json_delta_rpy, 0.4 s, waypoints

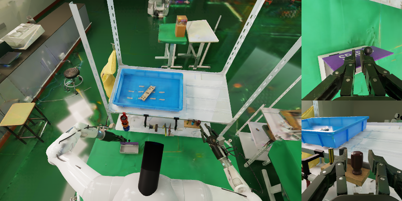R 477 -380 325, 90 41 14, 41 -91 4, 38. L 442 204 99, 23 -59 -77, -2 -80 60, 9. Camera -117 1 1281, 65 1 -76, 4 -100 3

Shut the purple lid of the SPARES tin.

{"right": {"position": {"x": 0.1, "y": 0.0, "z": -0.2}}, "left": {"position": {"x": -38.6, "y": 1.1, "z": -9.3}, "rotation": {"roll": 0.2, "pitch": 3.2, "yaw": -0.4}}}
